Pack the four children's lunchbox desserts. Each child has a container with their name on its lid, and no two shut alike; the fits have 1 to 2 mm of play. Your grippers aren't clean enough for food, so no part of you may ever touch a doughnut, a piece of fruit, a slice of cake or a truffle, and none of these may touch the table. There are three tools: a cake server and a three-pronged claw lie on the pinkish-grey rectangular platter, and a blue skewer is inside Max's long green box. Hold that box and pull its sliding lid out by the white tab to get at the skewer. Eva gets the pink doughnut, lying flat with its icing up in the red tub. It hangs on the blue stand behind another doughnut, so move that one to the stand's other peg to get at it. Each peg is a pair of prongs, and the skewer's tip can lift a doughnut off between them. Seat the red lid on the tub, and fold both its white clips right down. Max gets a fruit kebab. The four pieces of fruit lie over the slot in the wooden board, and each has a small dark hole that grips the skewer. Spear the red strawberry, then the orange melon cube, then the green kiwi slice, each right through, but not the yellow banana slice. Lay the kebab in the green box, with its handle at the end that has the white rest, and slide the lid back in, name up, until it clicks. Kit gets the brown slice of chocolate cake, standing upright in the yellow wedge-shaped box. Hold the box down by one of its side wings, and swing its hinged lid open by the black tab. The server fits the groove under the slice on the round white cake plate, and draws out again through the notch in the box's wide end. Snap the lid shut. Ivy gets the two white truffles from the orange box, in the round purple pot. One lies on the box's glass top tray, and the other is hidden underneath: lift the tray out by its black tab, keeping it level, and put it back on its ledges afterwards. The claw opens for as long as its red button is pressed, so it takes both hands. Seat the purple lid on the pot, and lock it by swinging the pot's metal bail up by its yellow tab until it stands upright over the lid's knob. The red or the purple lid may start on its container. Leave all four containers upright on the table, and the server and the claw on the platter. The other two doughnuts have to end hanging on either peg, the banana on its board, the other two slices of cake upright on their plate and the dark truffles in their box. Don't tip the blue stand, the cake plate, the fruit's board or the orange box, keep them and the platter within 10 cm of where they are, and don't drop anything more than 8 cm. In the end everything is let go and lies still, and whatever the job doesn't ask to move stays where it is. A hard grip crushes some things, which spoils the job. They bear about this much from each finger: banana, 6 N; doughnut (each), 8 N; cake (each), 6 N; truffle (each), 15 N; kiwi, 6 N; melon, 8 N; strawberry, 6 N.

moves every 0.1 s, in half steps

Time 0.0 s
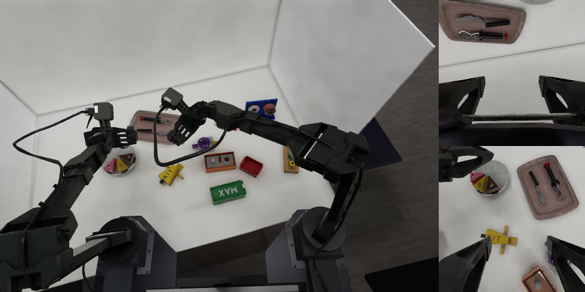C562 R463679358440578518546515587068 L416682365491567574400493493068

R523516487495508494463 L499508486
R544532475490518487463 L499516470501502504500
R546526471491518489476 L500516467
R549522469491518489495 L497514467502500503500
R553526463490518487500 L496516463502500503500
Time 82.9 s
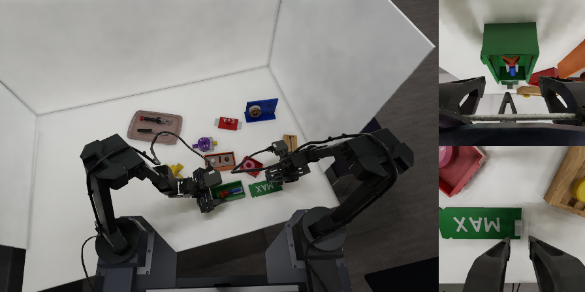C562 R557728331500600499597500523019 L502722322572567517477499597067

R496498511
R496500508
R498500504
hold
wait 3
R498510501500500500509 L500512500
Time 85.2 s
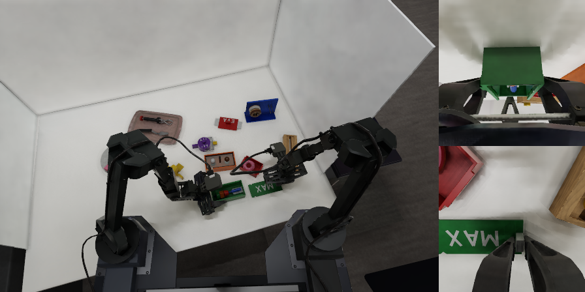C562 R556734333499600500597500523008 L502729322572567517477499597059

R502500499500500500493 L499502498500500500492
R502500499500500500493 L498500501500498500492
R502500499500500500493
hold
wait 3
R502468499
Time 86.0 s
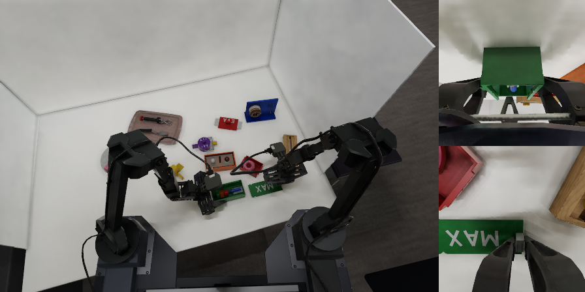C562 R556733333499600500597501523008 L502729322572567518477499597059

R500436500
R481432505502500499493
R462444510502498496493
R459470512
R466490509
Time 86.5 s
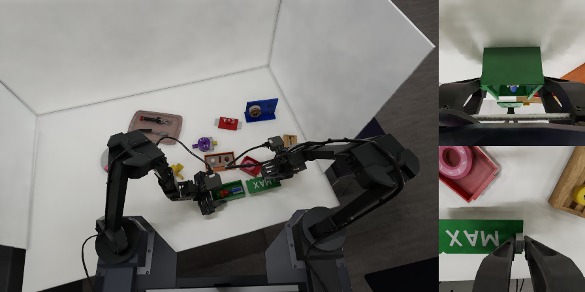C562 R552723333501600500598499522008 L502729322572567518477499597059

R475500507
R478504505
R477504506
R481502508
R485500507
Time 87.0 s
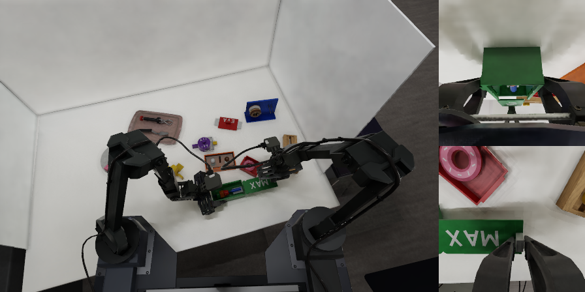C562 R550724333502600500598498522008 L502729322572567518477499597059

R488500507
R491498507
R491498507
R492498506
R494498505
R495500504
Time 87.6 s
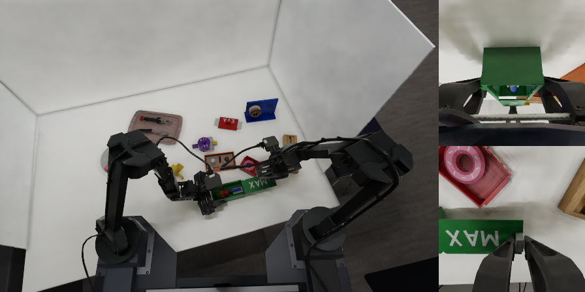C562 R549724334501600501597498523008 L502729322572567518476499597059

hold
hold
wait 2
R499506498
R494512499
R497510500
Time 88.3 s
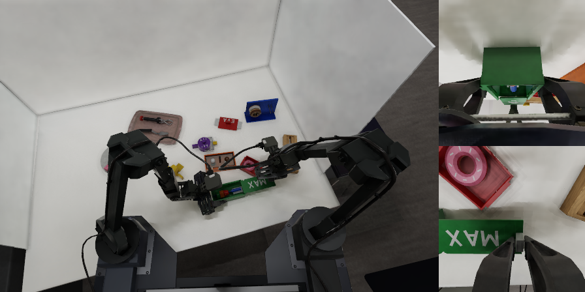C562 R548725334501600501597498523008 L502729322572567518476499597059

R499504498
R496502498
R489502496
R489500496
R488500497
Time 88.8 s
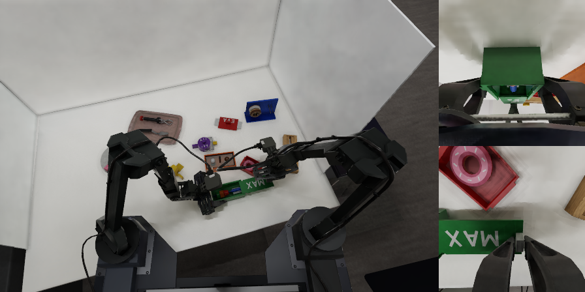C562 R546726334501600501597498523008 L502729322572567518476499597059

R486500496
R491502495
R495500497
hold
hold
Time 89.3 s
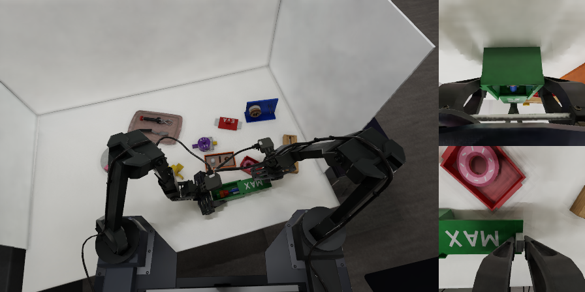C562 R545726333501600501597498523008 L502729322572567518476499597059

hold
R488500497
R475498494
R456498489
R445500485
R438500486
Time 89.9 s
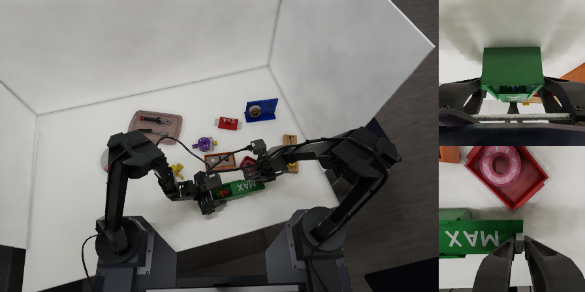C562 R537726331502600501597498523008 L502729322572567518476499597059

R436498484
R458498492
R463500491
R464500493
R461500493
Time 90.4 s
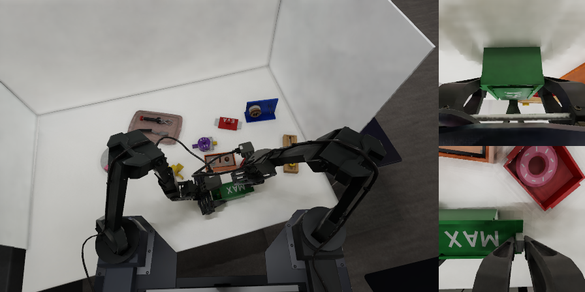C562 R527726329502600501597498523008 L502729322572567518476499597059

R469498494
R473498496
R476500496
R481500495
R482500496
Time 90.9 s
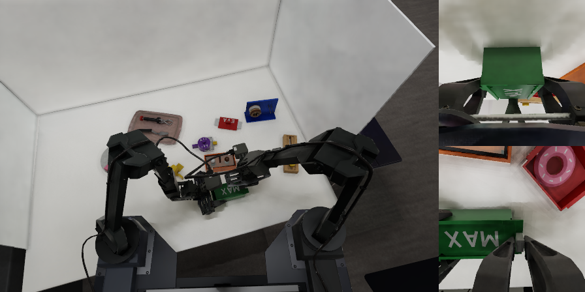C562 R522726328502600501597497523008 L502729322572567518476499597059

R479500496
R479500496
R482500496
R489500499
R492500499
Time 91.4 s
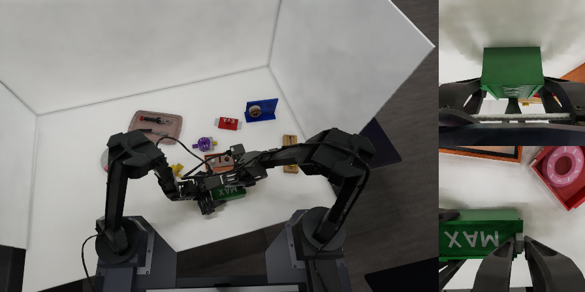C562 R520726327503600501597497523008 L502729322572567518476499597059

R492500499
R492500499
R492500499
R492500499
R490500500
R493500498
R490500500
R492500499
R492500499
R492500499
R490500500
R492500499
R492500499
R492500499501500504519 L500502497500500500514
R492500499501500504519 L500500500500500500509
R493500498500500503513 L500500500499500498506
L495502504
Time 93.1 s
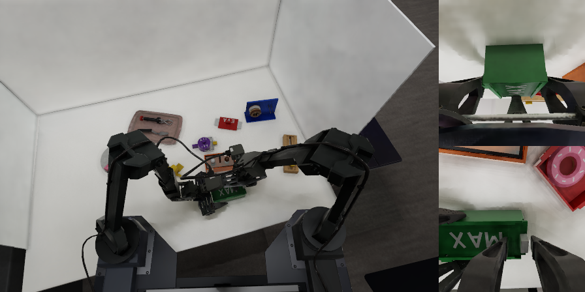C562 R519726327501600501597499522026 L503729321573566517478499598067

L495504507
L494504505
R503474520500492500500 L494472505
R505448539498488501500 L494436505
R501456566498484504500 L495428509501502502500
R496476582499482506500 L493440511502506503500
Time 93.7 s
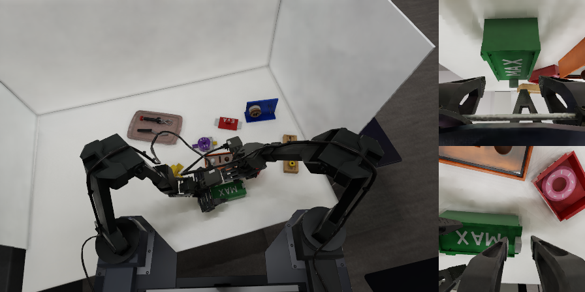C562 R519720333500600500594500533026 L503720322573566517478500598067

R493492587499480506500 L493452513502508503500
R495498558500488503500 L494468512502506503500
R494500561500486503500 L496474521502512503500
R492498570499478506500 L496474534504516502500
R493498577499476506500 L494470543504518502500
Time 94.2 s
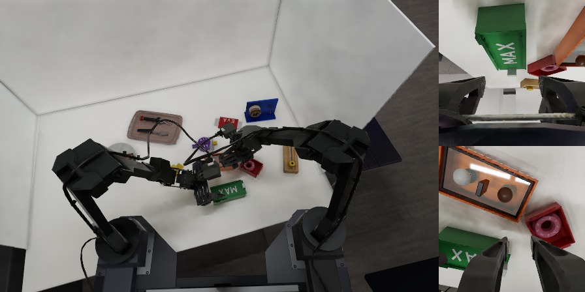C562 R517720348497600499587503550026 L501713325573568510486501599067

R493498585501476507500 L490476549504522502500
R490498587503472508500 L491480553505528503500
R492498573503478508500 L493486549505526503500
R491496576503476508500 L491492550505528503500
R491496581505472509500 L489496554502530503500
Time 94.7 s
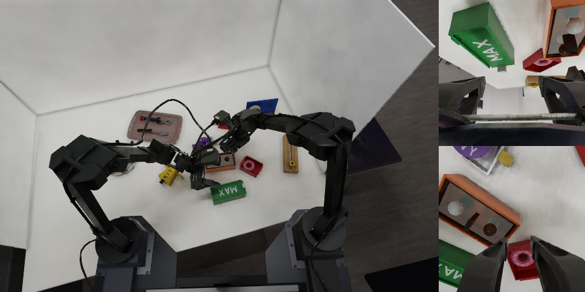C562 R514720364492600499572507569026 L498710334572570496506499600067

R493494569505478506500 L490496549502522503500
R493494569506476508500 L488496553502524503500
R491494579507470509500 L488498558502528503500
R493492565506478508500 L490498551503522500500
R495494568506478508500 L489498554504524502500
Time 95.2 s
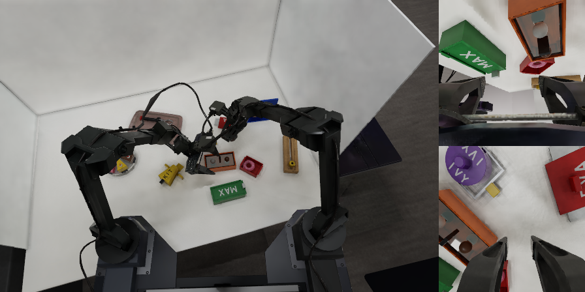C562 R512721378487599500555507583026 L495711344568571483525499597067

R493496575509470508500 L490498561504528502500
R494494561508480507500 L491496550502520503500
R497498564508480507500 L490500551502520503500
R494500563508478507500 L491504550504522502500
R493502562508478507500 L493504552504520502500
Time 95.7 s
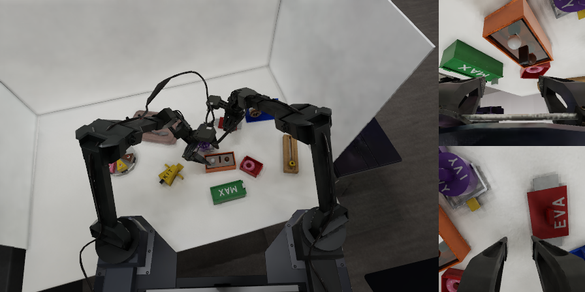C562 R510723390483599501535505594026 L493712353561573471543500590067

R497502554508482507500 L492506542503514500500
R500502546505486506500 L496508534503510500500
R500502538504490505500 L497508528504508499500
R500498533504494505500 L498504527504506499500
R501496530505496503500 L500502523504504499500
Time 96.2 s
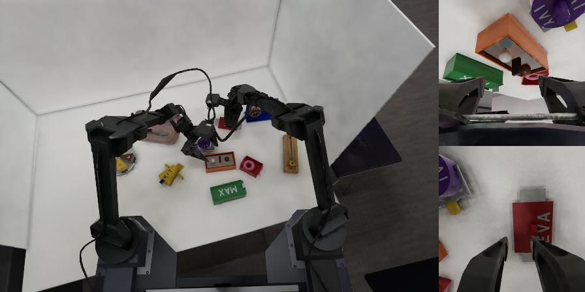C562 R510727397481598501524504597026 L491715357558574466550501586067

R501494527505496503500 L500500523
R501494524504494505500 L502500522504504499500
R503492526504494505500 L501500520504504499500
R506492526 L502500522504504499500
R505488522 L501496520
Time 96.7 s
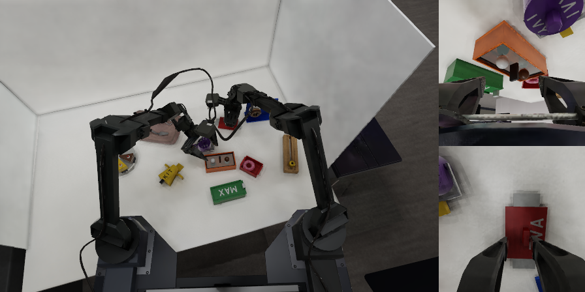C562 R509729400480598501518503598026 L491717359556574464553501585067

R501486514 L501492517
R504484512 L501492514505498496500
R503486510 L501492514505498496500
R504484512 L503492513
R504484512 L504492512
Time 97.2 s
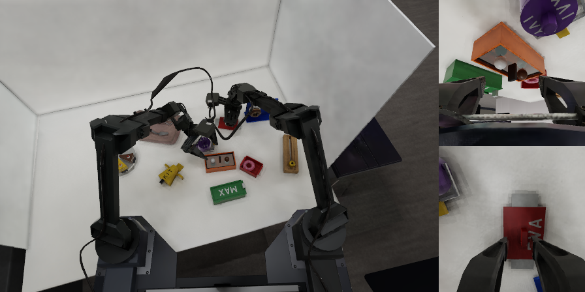C562 R509729401480598501519503598026 L491717360557574464553500585067

R502484512 L502492509
R502486509 L501496504
R498488504 L502496503
R498488504 L501498504
R499488506
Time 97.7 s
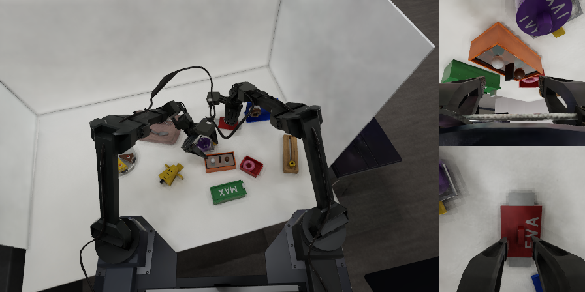C562 R510728401479598502519503598026 L491717361557574465553499585067

R500492503
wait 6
R500504497
hold
hold
R500510500
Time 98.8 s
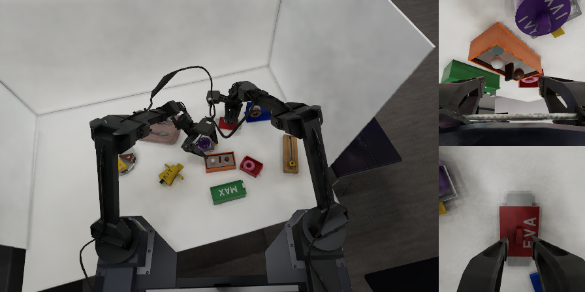C562 R509727402479598502519502598026 L491717361557574465553499585067

R501518502
R500524500
R502528496
R502534493499500498500
R502534493
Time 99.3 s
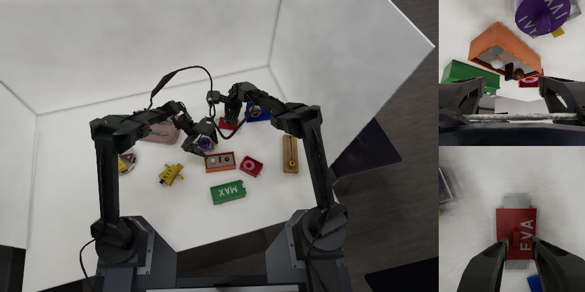C562 R509728403478597505519500598026 L491716361557574465553499585067

R504538492
R505536491
R505532491495498497500
R505526491
R503522490
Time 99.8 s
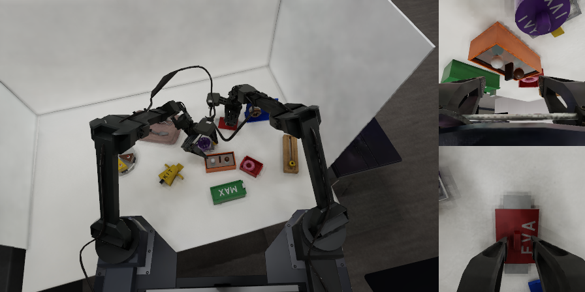C562 R509731403478598504519500598026 L491716361557574465553499585067

R504522492
R503516495
R503520495
R502512496
R499506498
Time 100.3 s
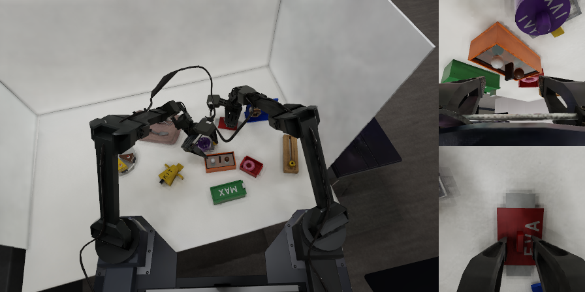C562 R510733402479598503519501598026 L491716361557574465553499585067

hold
hold
hold
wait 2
R500498500501500502475
R500498500500500500475
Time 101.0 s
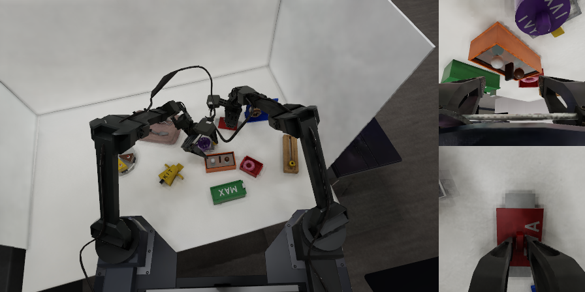C562 R510733402479598503519501598010 L491716361557574465553499585067

R502500499498502501488
R500500500498502501494
R499498498500500500494
R500500500500500500494
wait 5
R502480499 L500500497500500500460
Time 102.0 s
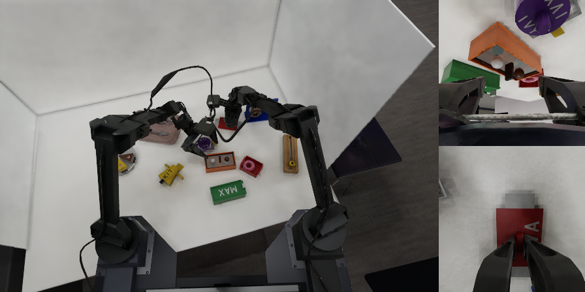C562 R510733402479598503519502598008 L491716361557574465553499585060

R502462499 L500500497500500500460
R518448484 L485498491500500500460
R534440465503504500494 L475500481500500500467
R546440456503506500494 L463502476500500500479
R533458471 L469504481
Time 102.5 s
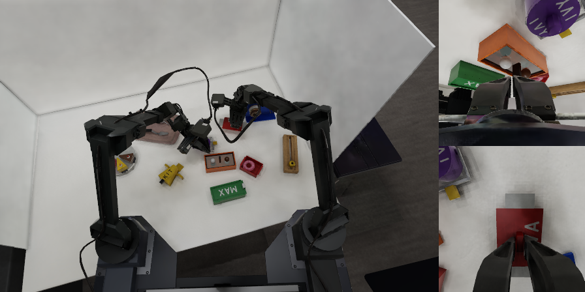C562 R515724396479598503520502598008 L487716359558574466553498585000

R535466464501504502494 L471504480
R540468450501506502494 L467504475
R546464443501506502493 L462506469
R535472460 L471504477
R534482453500506500493 L496504488
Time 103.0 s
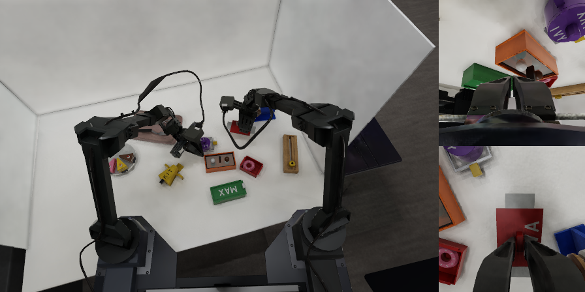C562 R523718386479598504524502597008 L482716355558574466553498585000

R536488439500510500493 L515506496
R538486429500512500493 L528506496
R527490448500510500493 L526506497
R528496445500512500493 L531508504
R531502432499514498493 L536510510
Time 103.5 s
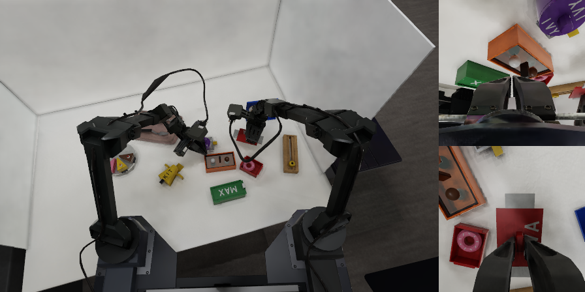C562 R529716374479598506532501595008 L486715357558575467553497585000

R536502423499516498493 L541512513
R525504442499510498493 L532512505
R526508439497512500493 L533510507
R529508431497514500493 L534512511
R529508421497514500493 L538512513
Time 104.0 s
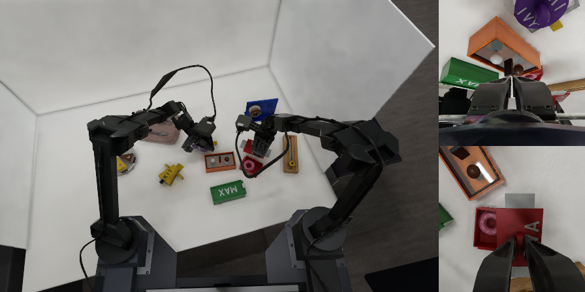C562 R535715360480598508542501591008 L492715361558575467553497585000

R523508439499510498493 L533512507
R501522450499512498493 L520510499
R485534456497510500493 L509510495
R478536459497508500493 L505510493
R481534464496508498493 L505510493
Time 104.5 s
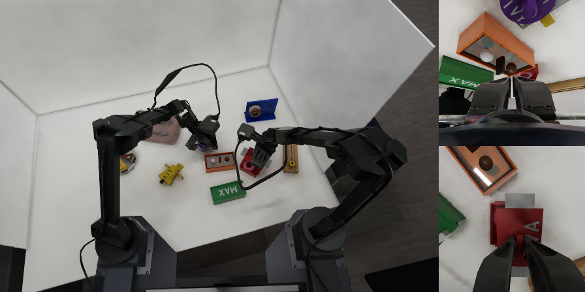C562 R534718352479597512551500586008 L495715362558575467553497585000

R489528470495504497493 L507512492
R492528481 L505510493
R496530485 L505508493
R496530488496500498494 L502506496
R493528491
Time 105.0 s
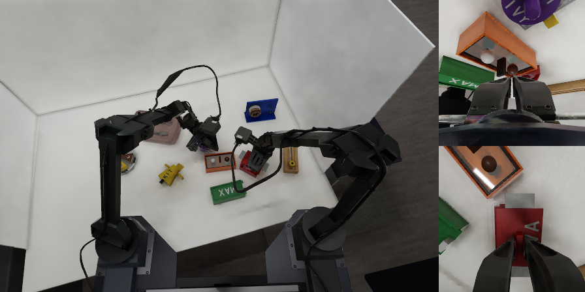C562 R532721351480597512553501585008 L496716362557574466553498585000

R491528489
R491528489
R493524491
R495518491
R495512494
